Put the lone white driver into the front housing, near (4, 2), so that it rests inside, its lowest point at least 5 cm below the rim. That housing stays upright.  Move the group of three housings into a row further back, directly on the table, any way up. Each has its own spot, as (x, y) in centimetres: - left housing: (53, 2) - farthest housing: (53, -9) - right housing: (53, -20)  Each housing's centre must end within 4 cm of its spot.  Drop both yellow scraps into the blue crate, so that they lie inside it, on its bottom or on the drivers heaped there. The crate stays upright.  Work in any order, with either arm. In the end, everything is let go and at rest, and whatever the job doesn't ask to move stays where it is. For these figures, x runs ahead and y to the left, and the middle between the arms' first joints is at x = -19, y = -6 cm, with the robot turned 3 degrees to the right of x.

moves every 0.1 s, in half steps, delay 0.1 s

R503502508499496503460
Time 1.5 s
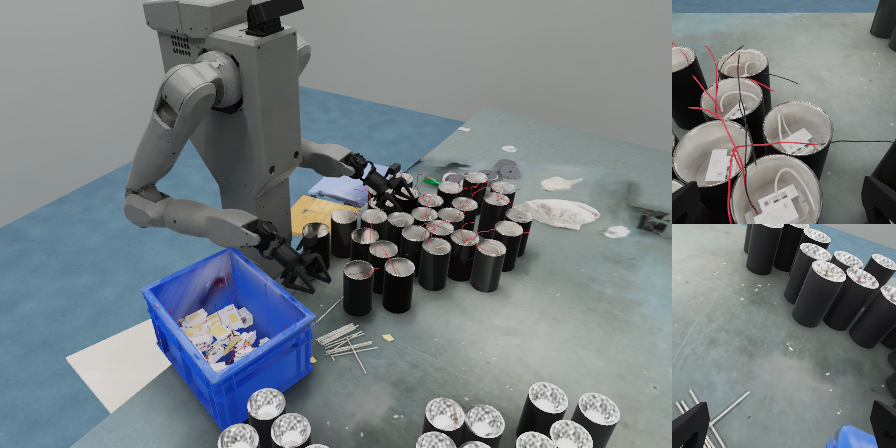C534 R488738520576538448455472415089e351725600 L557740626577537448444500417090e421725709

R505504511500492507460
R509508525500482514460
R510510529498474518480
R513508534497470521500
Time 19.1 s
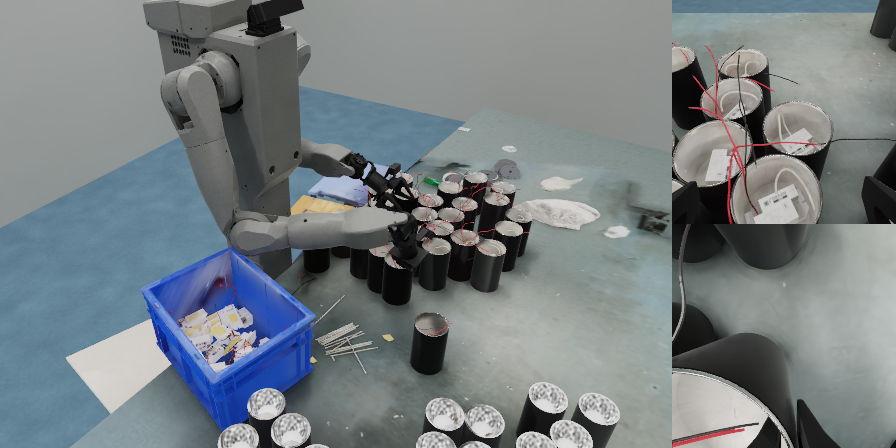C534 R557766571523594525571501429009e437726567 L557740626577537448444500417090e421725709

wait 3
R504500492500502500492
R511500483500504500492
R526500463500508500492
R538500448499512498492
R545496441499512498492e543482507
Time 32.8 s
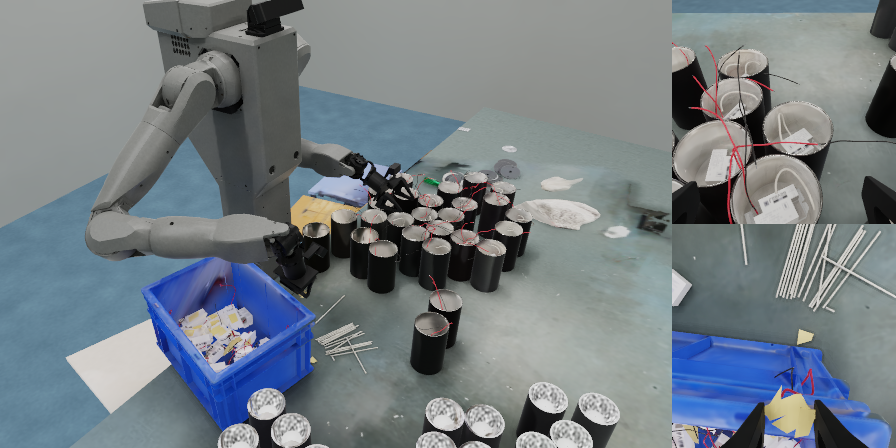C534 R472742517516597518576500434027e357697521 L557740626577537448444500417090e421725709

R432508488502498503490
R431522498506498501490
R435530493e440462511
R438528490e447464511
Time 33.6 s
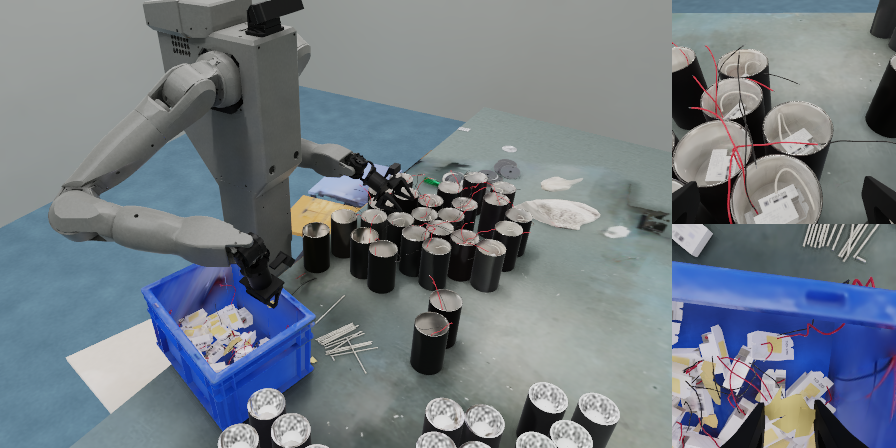C534 R453747512516597520576501435027e339686524 L557740626577537448444500417090e421725709

R479510497
R483508499
R486506497
R487506499502500499490
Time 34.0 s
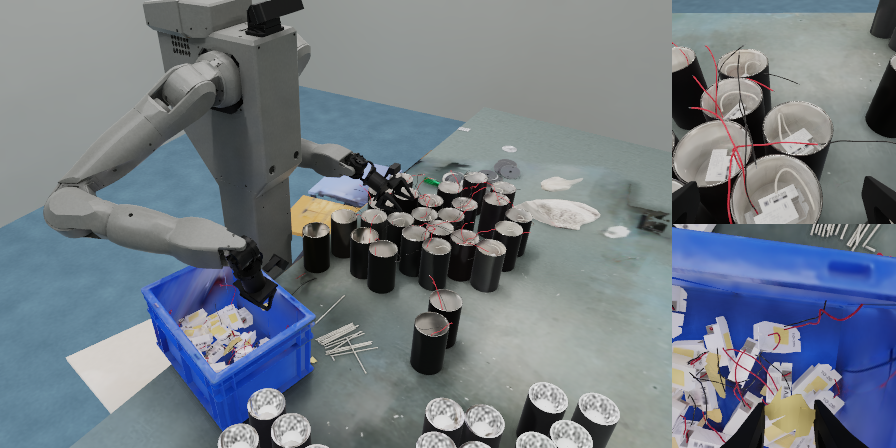C534 R450749511516597520576501435027e336684525 L557740626577537448444500417090e421725709

R487506499
R489506498
R493504500502500499529
R498502501502500499529
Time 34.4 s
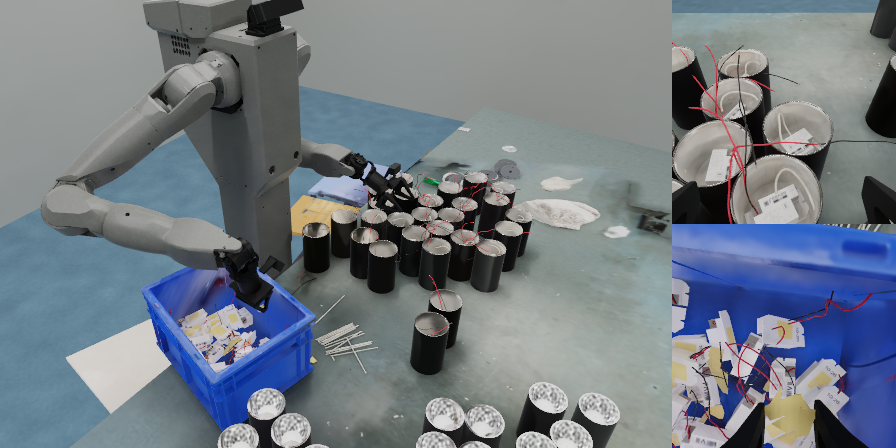C534 R447750511516597520576501435029e335684526 L557740626577537448444500417090e421725709

R501502502502500499526
R503500501502500499507
hold
hold
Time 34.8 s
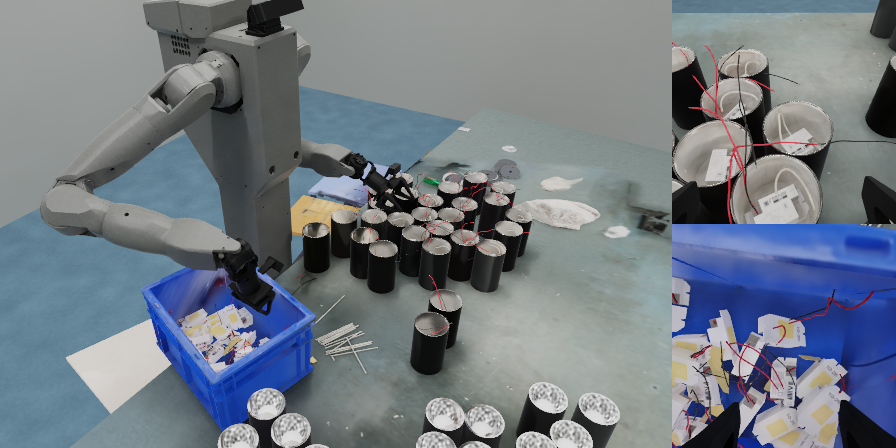C534 R447750511516597520576501435054e334684526 L557740626577537448444500417090e421725709

hold
hold
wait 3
R500496493502500499481 L499502496503506501460
R501492483503500498481 L497504492506510501460
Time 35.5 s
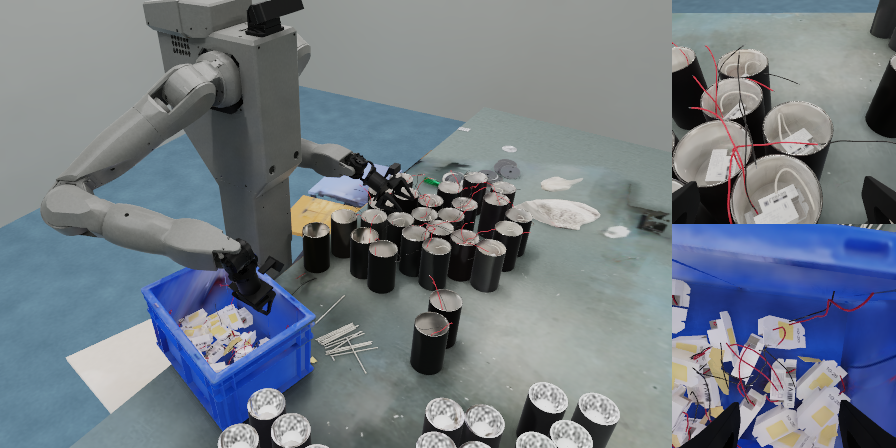C534 R447750511516596521576501435047e334684526 L556740626577537448444500417076e422726711

R499482462504500495489 L496512486514520503461
R499476448506500494500 L494516477521528506482
R498472439507502493500 L497516473524534503500
R497474437508502494500 L501514476526536502500
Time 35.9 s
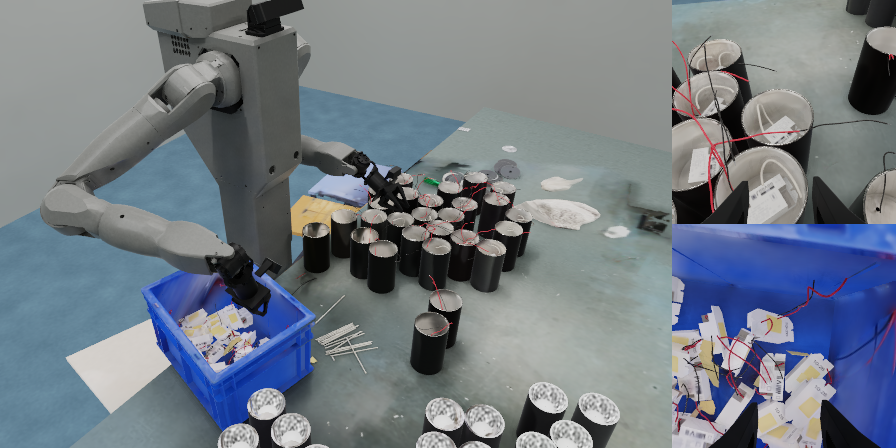C534 R448745502521594526576501435034e335684526 L554743622566545440430506429036e431726718

R497472437508500494500 L499516477524536503500
R499470433507500493500 L499516477524536503500
R500468431507500493500 L502516477526534502500
R500468431507500493500e512474471 L502516477527534504500
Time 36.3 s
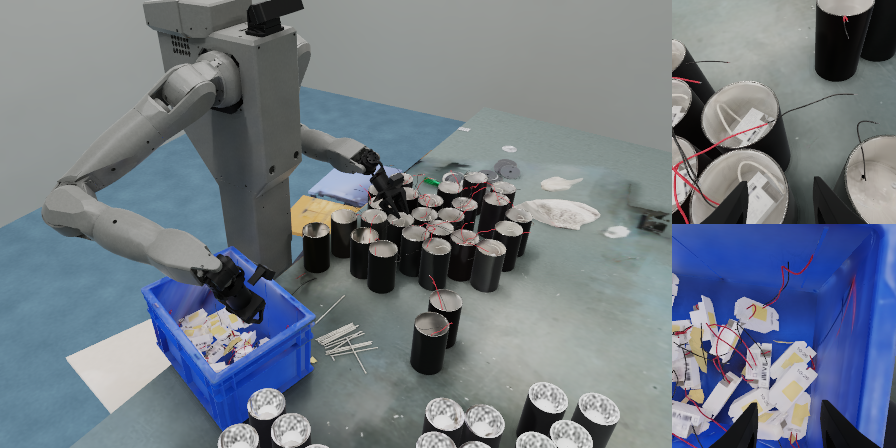C534 R447740491525591532576502435034e337683523 L552746616547557433414513450036e449725728

R500466431506500494500e511468466 L503514479526534502500
R497464430506500494500 L506512479526536502500
R500464431506502494500 L504514481526534502500
R501466432506502491500e517466467 L508512480524534501500
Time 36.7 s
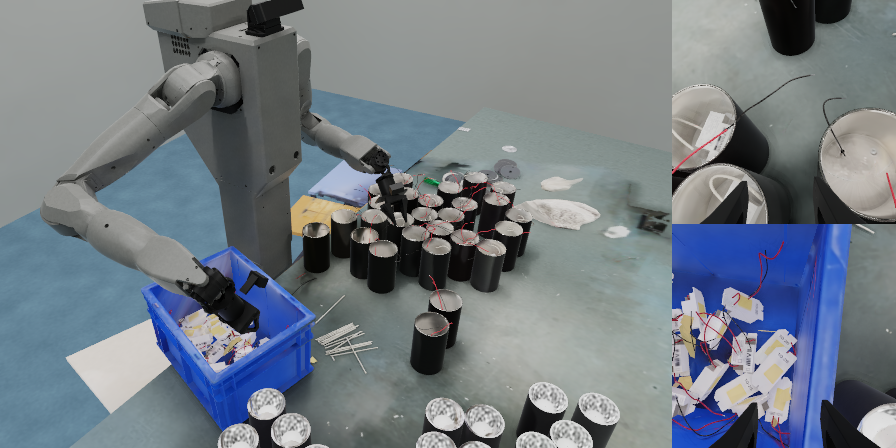C534 R447734478530588537576502435034e340678517 L550750611528569434404515476036e471721734

R501466432507500493500e517456460 L511510481524534501500
R496464428506500494500 L509512482526534502500
R499460426504500495500 L515510483524532501500
R503462436504500492500e521462467 L514508481522530500500
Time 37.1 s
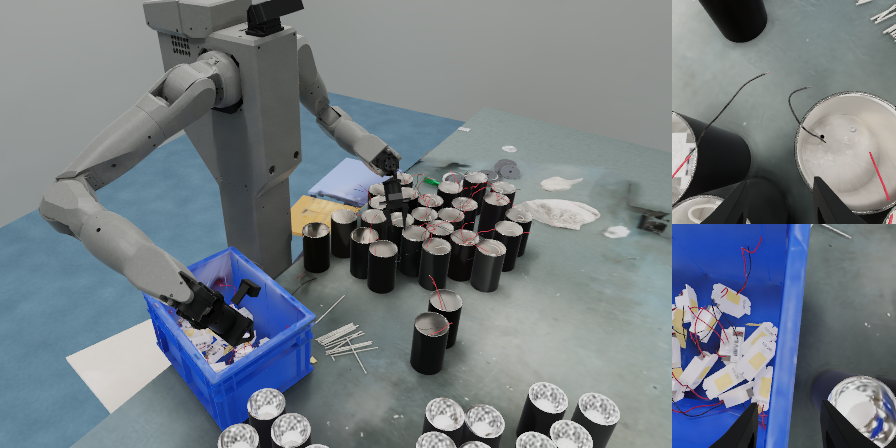C534 R446729466535583543576501435034e344673512 L548753606510579440401514502036e491716734

R502478460e512456471 L516504487516520499500
R498480468 L516504487516522499500
R498484475500500500500 L509508482520528501500
R500490486 L504514478524532503500
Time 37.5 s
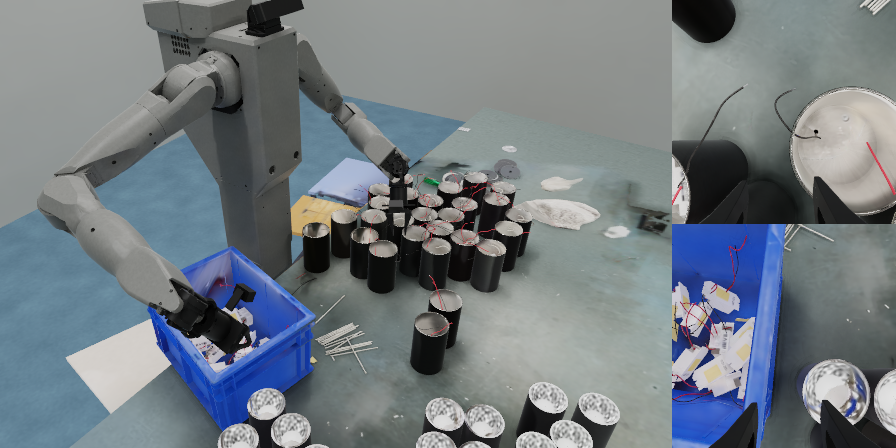C534 R447725460537582544576501435034e346668508 L546757603498586449403510521036e506712730

R499496491e498468487 L515502476520530501500e579474452
Re496462486 L517498479516526499500e563480458
R493498497 L518496481512522499500e549484462
R497494495 L512498482509518499500
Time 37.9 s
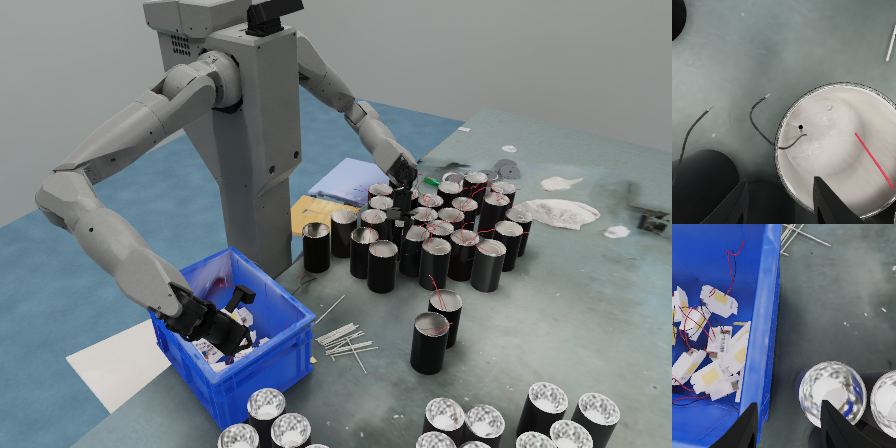C534 R447725459537581544576501435034e346665506 L547758599488591461408504538036e517708723

L508502483509518499500
Re497474492 L500504486508516502500
Re496470491 L502500484507514503500
R496496498 L503498483506514501500
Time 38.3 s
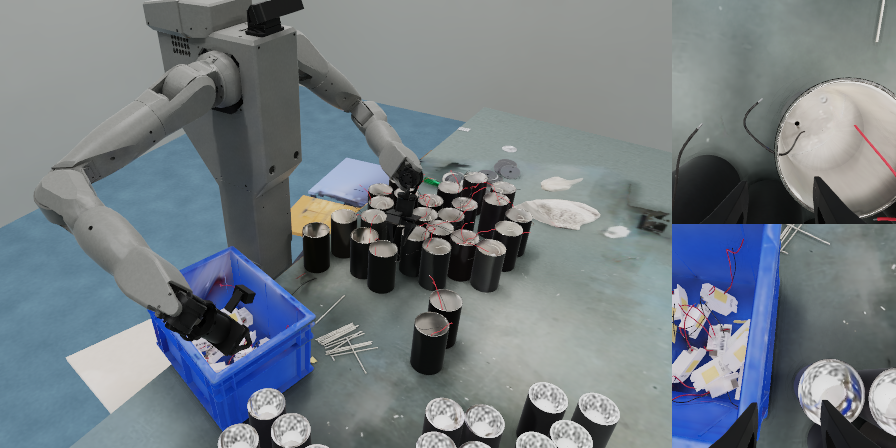C534 R446726459537582545576502435034e346663506 L546760598483593469412499547036e523706718

R501494497 L507496488503510498500
L503496491
R501506504 L501498494
L496502498
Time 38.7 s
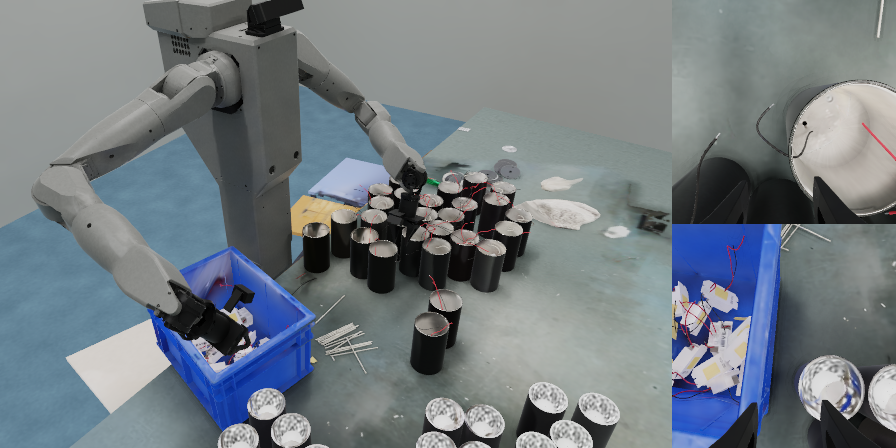C534 R446725459537582544576501435034e346661505 L548759597483594471413500550036e525705716

R502496499 L496502498
hold
hold
hold
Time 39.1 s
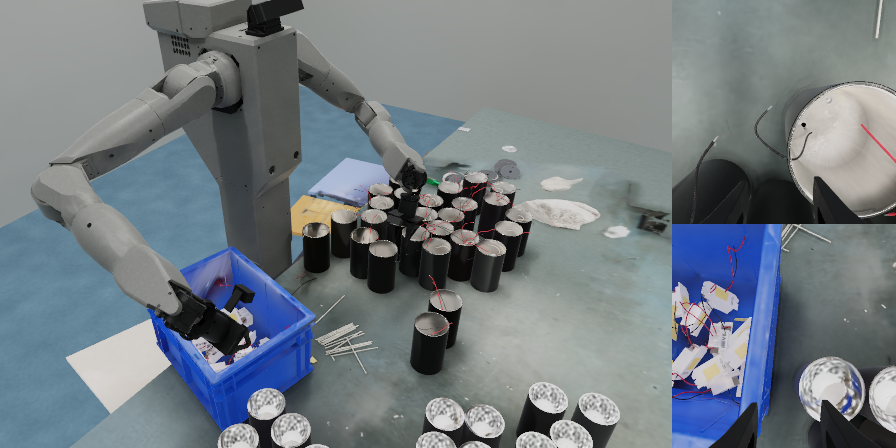C534 R446725458537582544576501435034e346661505 L548759596483594471414500551036e525706715

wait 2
L496510498
L492518496
L484536491
L479552490
L479558487
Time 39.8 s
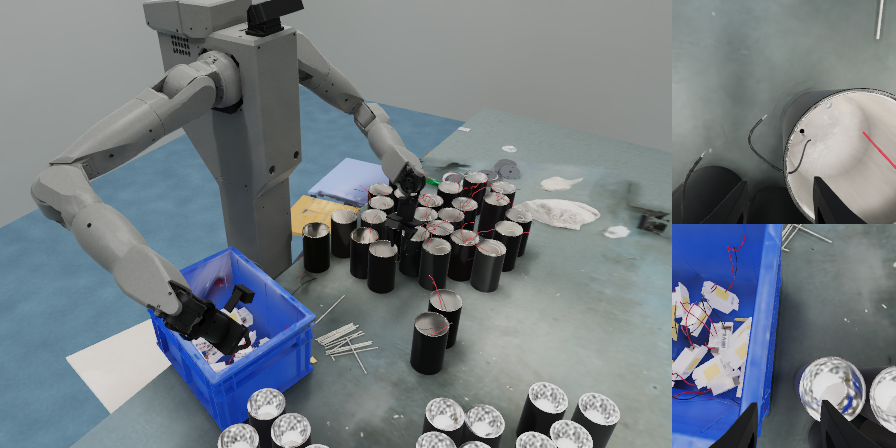C534 R446725459537582544576501435034e346661505 L546764595483594471414500551036e523708714

L481556486
L491540487
L495526489e479520487
L498512494499498498465e484514494
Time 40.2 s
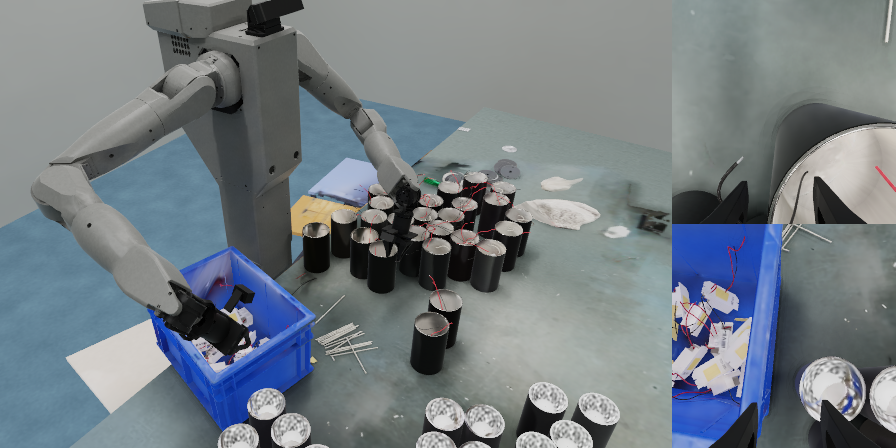C534 R446725459537582544576501435034e346661505 L544773593483594472414500552036e520711711

L496506498498498501465
L498502501498500501479
L500500500500500500492
L498500501500500500492
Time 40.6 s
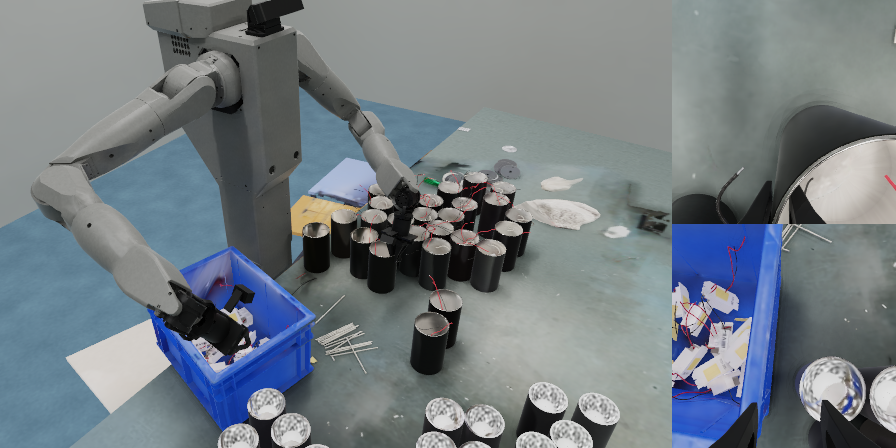C534 R446725459537582544576501435034e346661505 L544774592483594471414501551009e519712711

L501500502500498500492
L500482500
L498466501
L498452501
L503446501
L509460499
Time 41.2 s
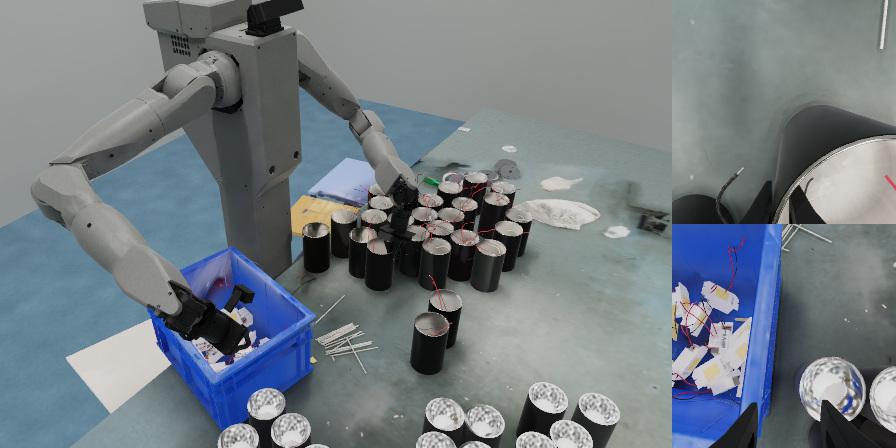C534 R446725459537582544576501435034e346661505 L542769593482594471415500552009e519712711

L511476498
L507490500
L504492502
L503492501
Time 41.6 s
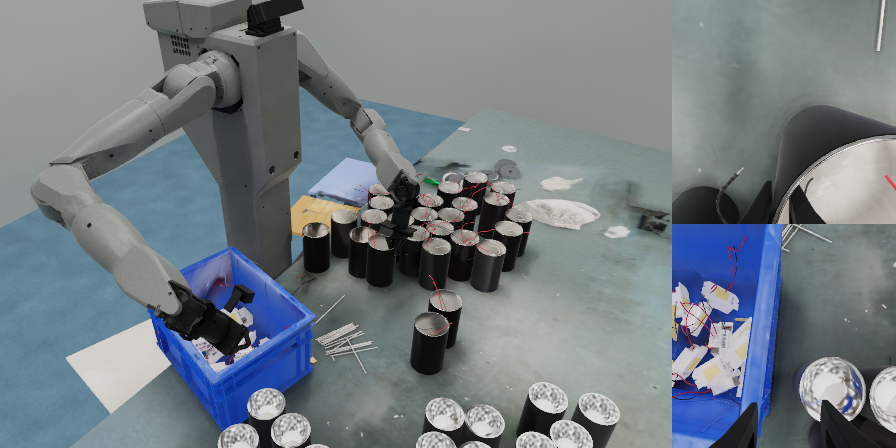C534 R446725459537582544576501435034e346661505 L542767593483594471414500551009e520711712

L503494501
L502496499
hold
hold
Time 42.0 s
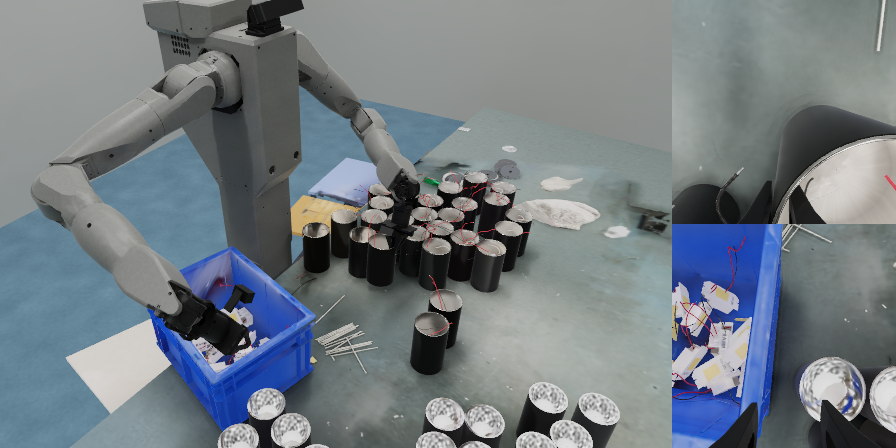C534 R446725459537582544576501435034e346661505 L543766592483594471414500551009e521710712

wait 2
L508500494
L517500489
L537500476
L549500465
L553498453
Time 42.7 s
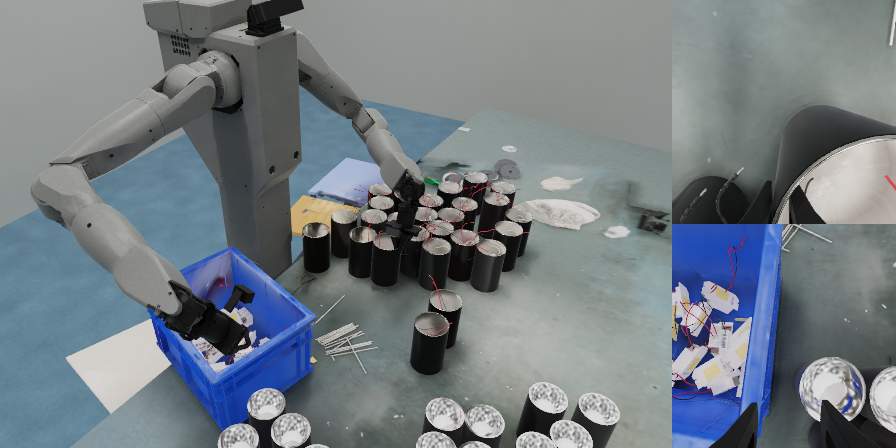C534 R446725459537582544576501435034e346661505 L549766591483595472413499549009e523710708

L555496449
L556498451
L557500452
L557500452
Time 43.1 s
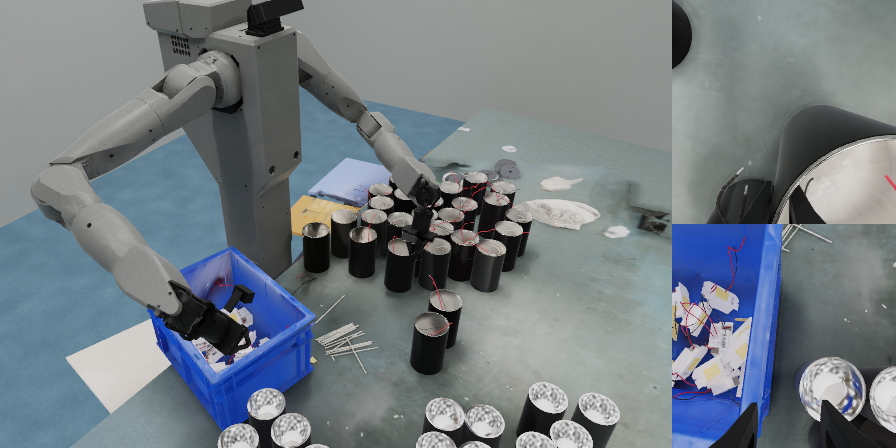C534 R446725459537582544576501435034e346661505 L561766583483594472413499549009e527709698

L556498451e512498432
L555498449e512496432
L552498449
L553498450
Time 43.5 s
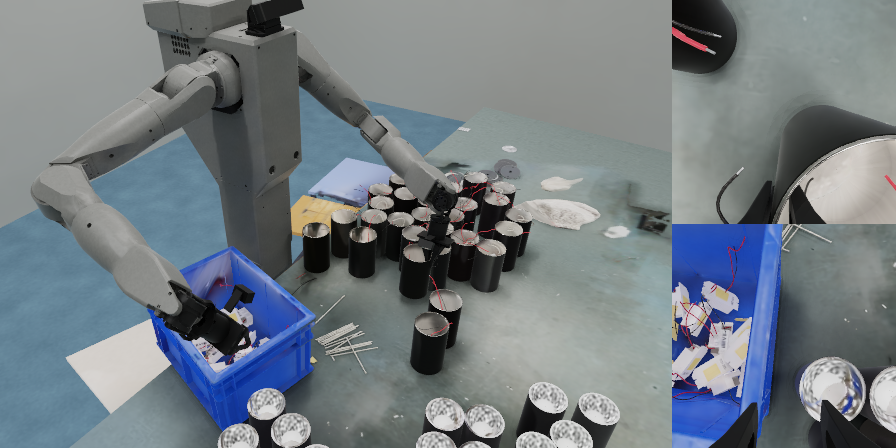C534 R446725459537582544576501435034e346661505 L572767576483594472413499549009e530708686

L556496451
L556498451
L556496451
L553496450
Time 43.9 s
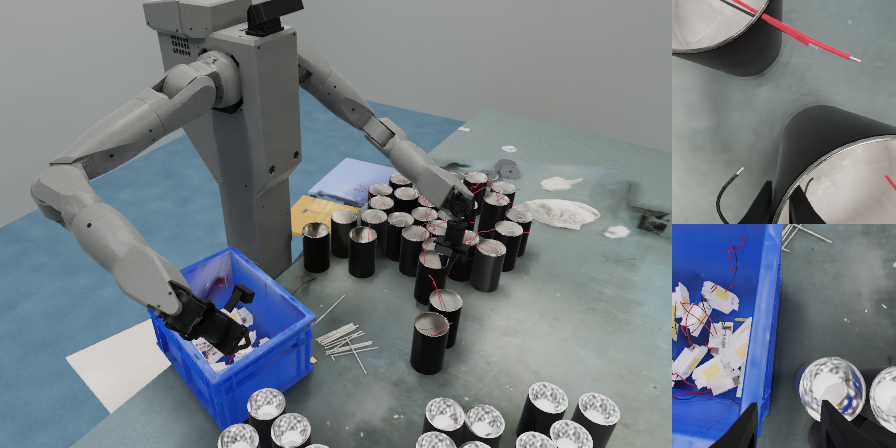C534 R446725459537582544576501435035e346661505 L584767568483594472413499549009e534704674

L555496449
L552502451
L544504454
L527504465
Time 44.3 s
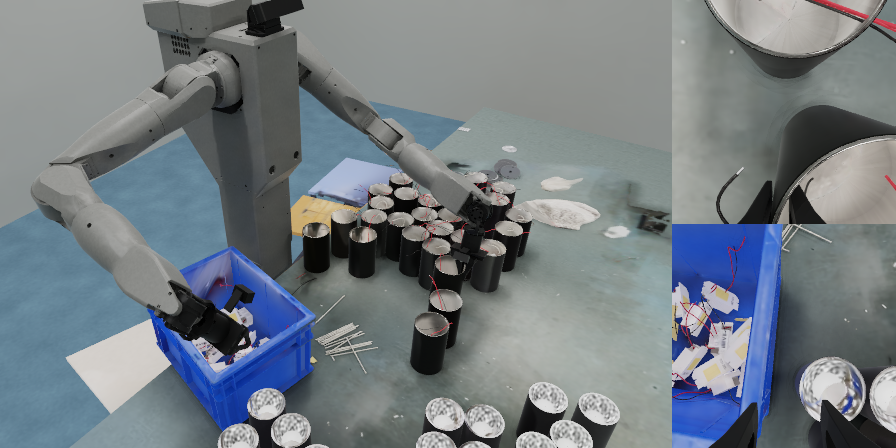C534 R446725459537582544576501435035e346661505 L595767562483594471413499549009e536699660

L517510472
L516518477
L516522480
L511514483
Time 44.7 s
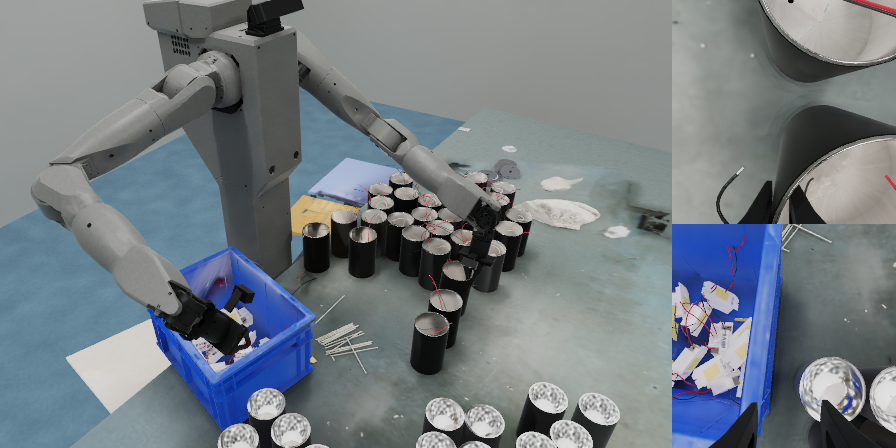C534 R446725459537582544576501435035e346661505 L599770559483594472413499549009e536695652

L505510482
L503512486
L501514487
L501514490
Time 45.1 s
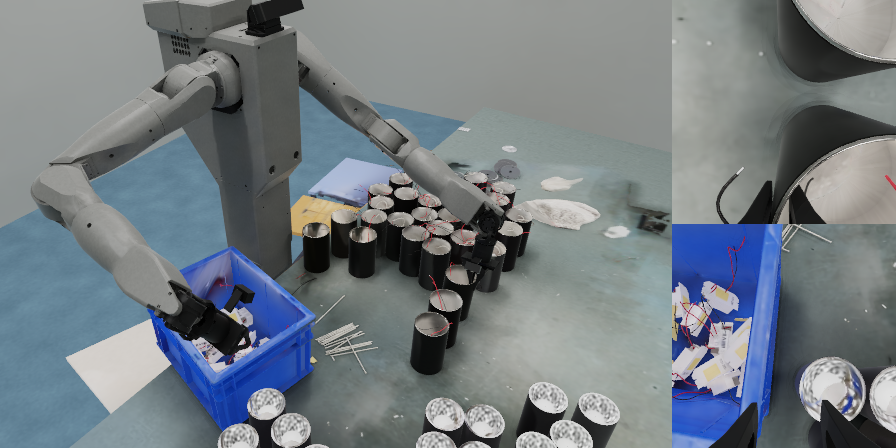C534 R446725459537582544576501435035e346661505 L601772557483594471413499549009e536694647

L499512491
L498510489
L496506491499506498528
L494504492499506498528
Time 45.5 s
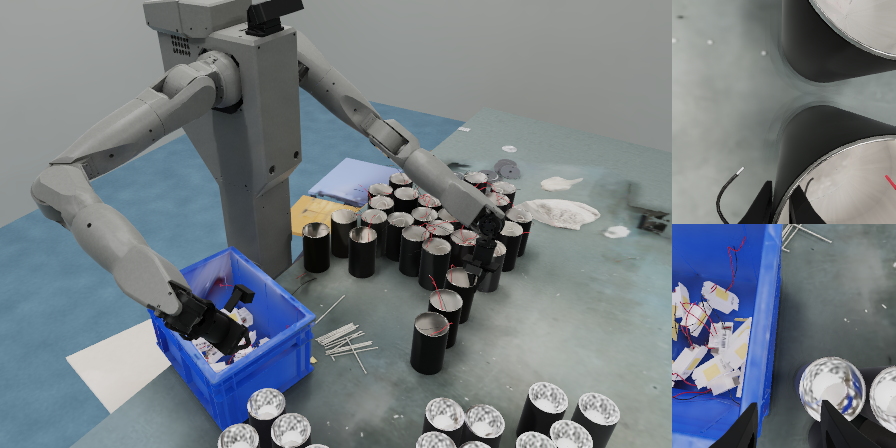C534 R446725459537582544576501435035e346661505 L601774557482594471413499549013e535693644

L495506496499504498523
L494508499500504500505
L494510499
L494510499
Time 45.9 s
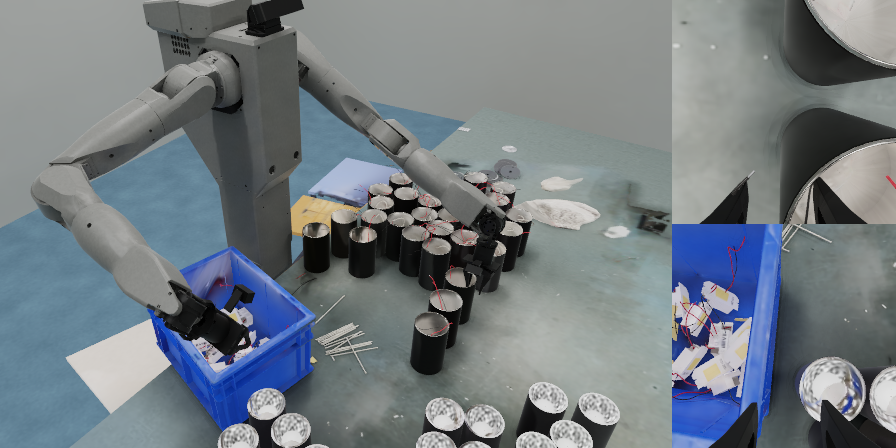C534 R446725459537582544576501435035e346661505 L601773556482594471413499550036e535692644

L494506499
L496506501
hold
hold
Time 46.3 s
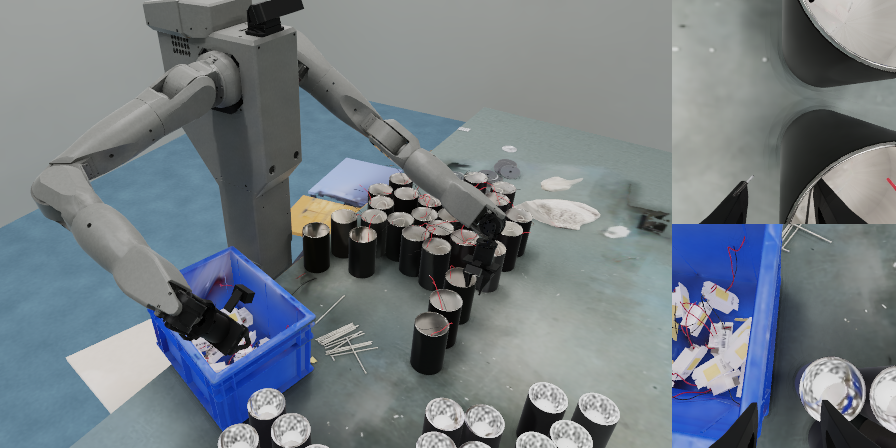C534 R446725459537582544576501435035e346661505 L601773556482594471414499551036e535692643

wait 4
L503486505
L506472508
L508446516
L519430533
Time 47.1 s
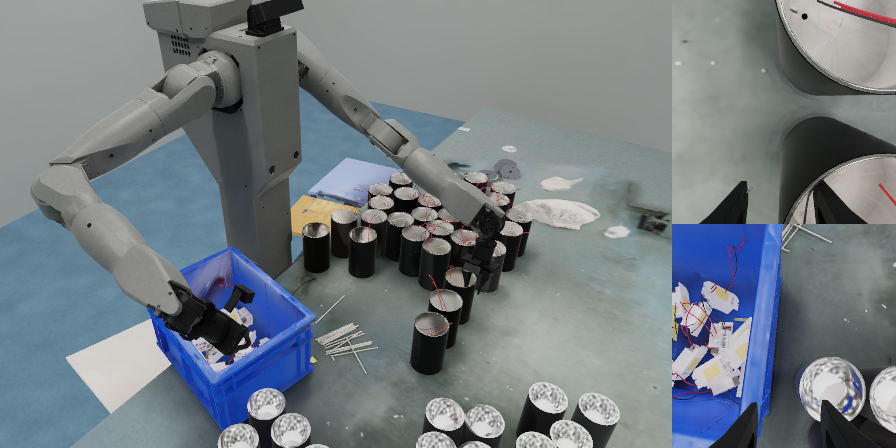C534 R446725459537582544576501435035e346661505 L599768554481594470415500553036e536693647

L507436532500496500520
L489450519497496502520
L456474503496500505512
L438492493497502507500
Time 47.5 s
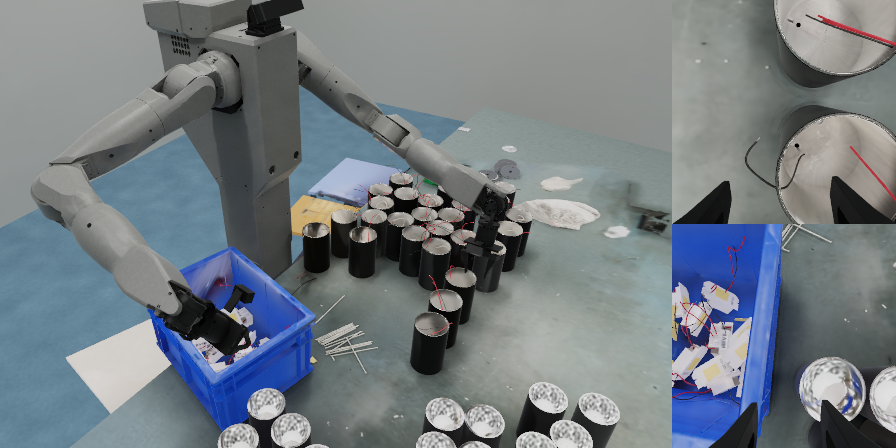C534 R446725459537582544576501435035e346661505 L599756557482593468415501553055e538694656

L428496483496504508500
L431492483496502508500
L434490484496502508500
L438488486496500508500
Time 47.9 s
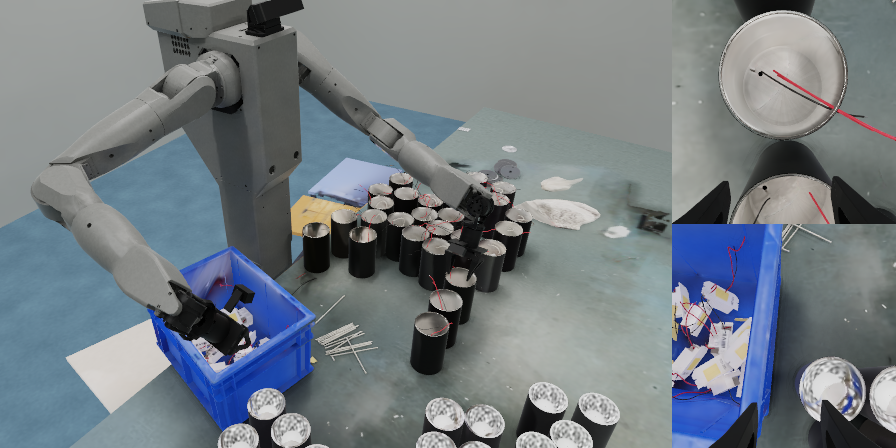C534 R446725459537582544576501435035e346661505 L583755551476591465418500557055e536699660

L439494488496500508500
L437500489496502508500
L435504488496502508500
L434504484496500508500
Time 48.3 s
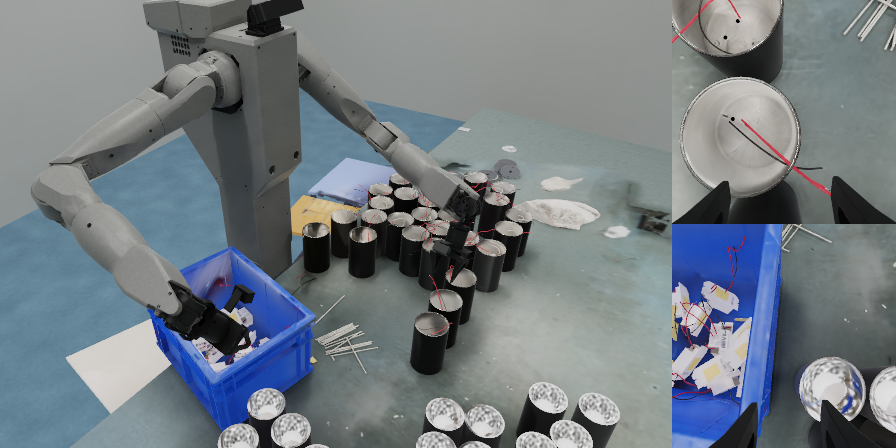C534 R446725459537582544576501435035e346661505 L571754548471588462420499560055e532703662

L433502482496502508500
L432502480496502508500
L430498477493502507500
L428500475493502507500
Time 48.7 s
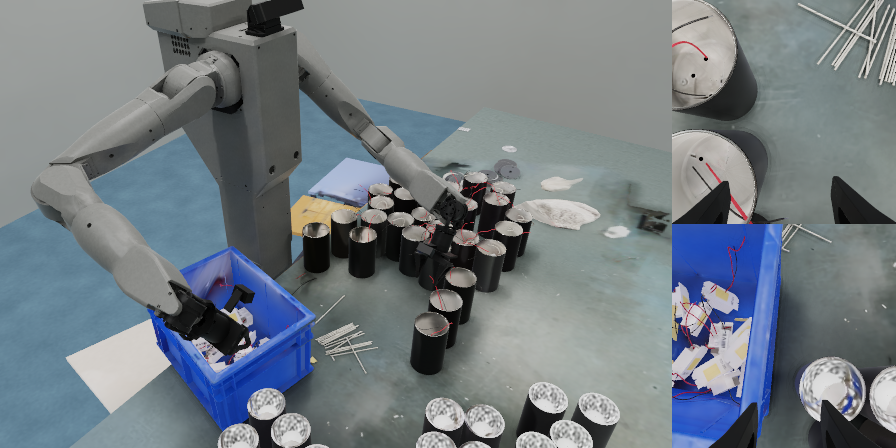C534 R446725459537582544576501435035e346661505 L559754545466585460422498562055e528707663

L430502477496502508500
L431502479496502508500
L430498477494502509500
L430498477494502509500
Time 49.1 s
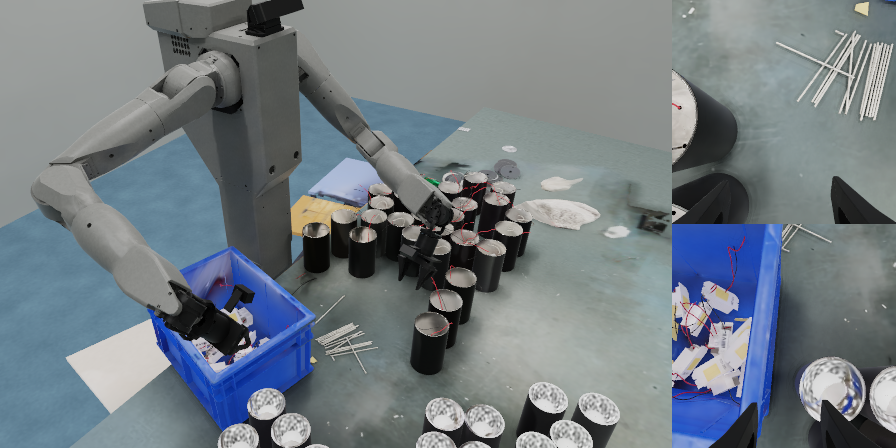C534 R446725459537582544576501435035e346661505 L546754540461581457424498565055e524711663

L431502479496502508500
L431500479494502506500
L430500477494502506500
L426502479496502508500
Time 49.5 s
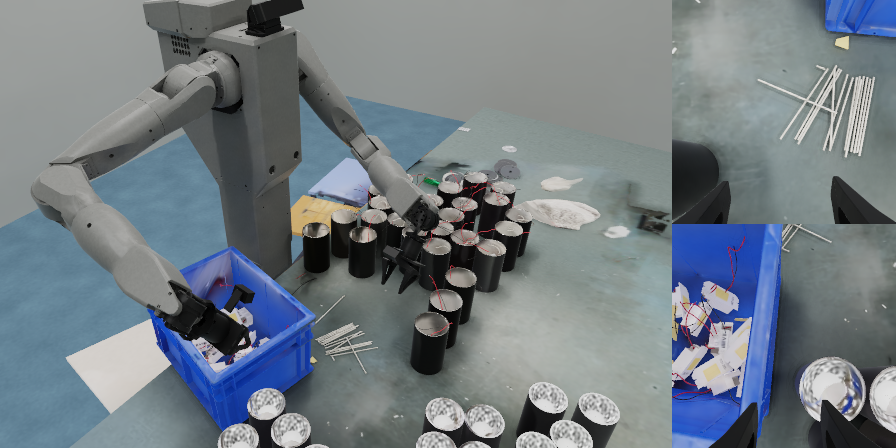C534 R446725459537582544576501435035e346661505 L533753536457578454426499567055e518715662

L429510480497502509500
L432514480496502508500
L439528480496502508500
L443540483496504508500
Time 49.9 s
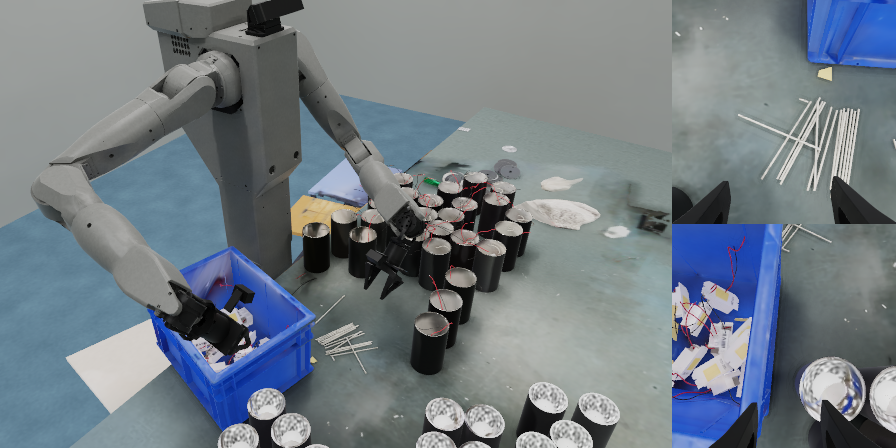C534 R446725459537582544576501435035e346661505 L521756532453574452427498569055e513718660

L447548485493506507500
L448552487493504507500
L450552485496504508500
L448554487496504508500
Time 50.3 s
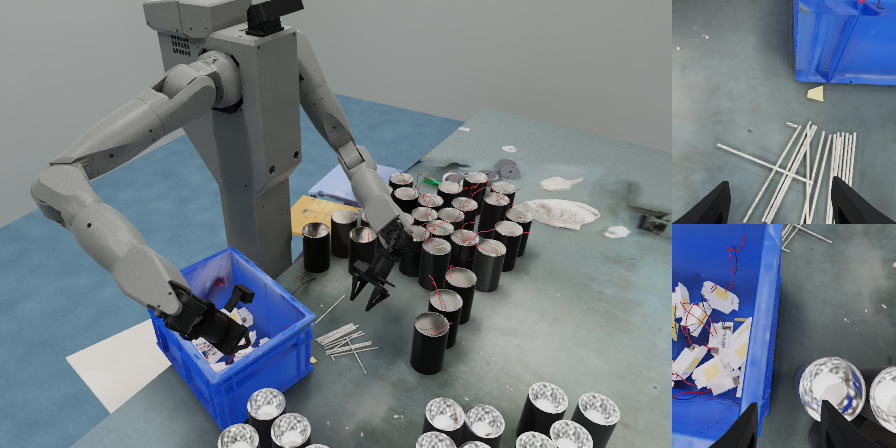C534 R446725459537582544576501435035e346661505 L511765529448570451430498572055e506721658

L446550483493506507500
L447548482493504507500
L448550484496504508500
L447550485496504508500
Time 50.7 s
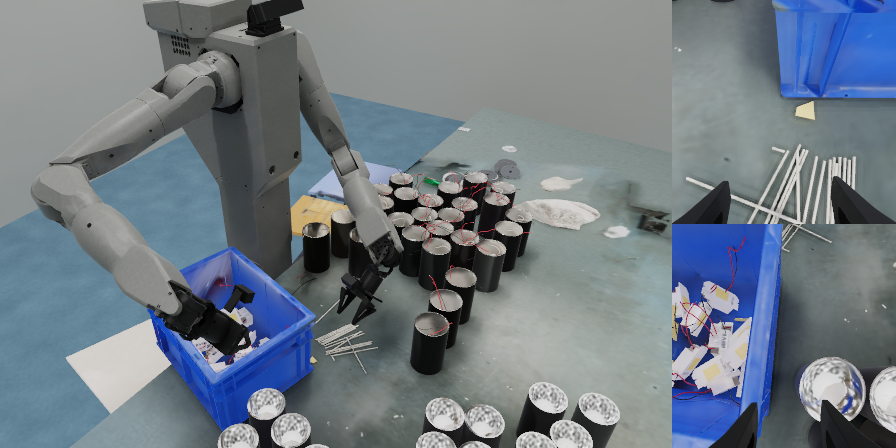C534 R446725459537582544576501435035e346661505 L502775525443565450433499574055e500724655

L450546485494504506500
L455542487494504506500
L466532489496504505500
L475524491496502505500
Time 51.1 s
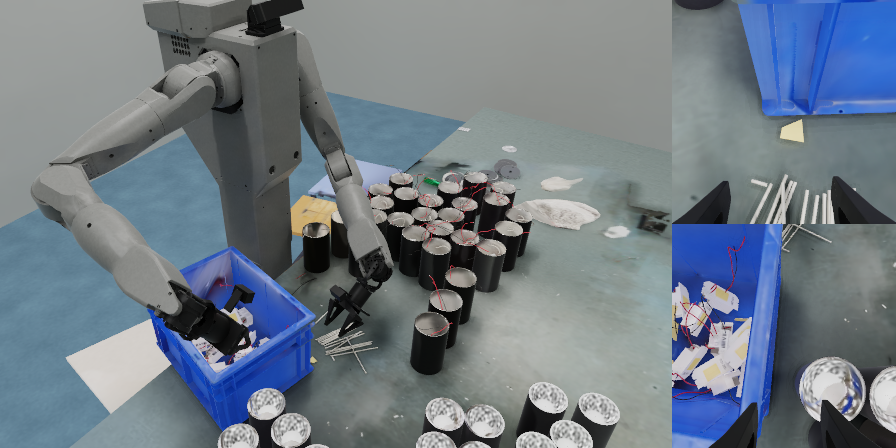C534 R446725459537582544576501435035e346661505 L493783523439561449435499576055e495725652

L480518492
L481518493498500504500
L482518495
L485516496
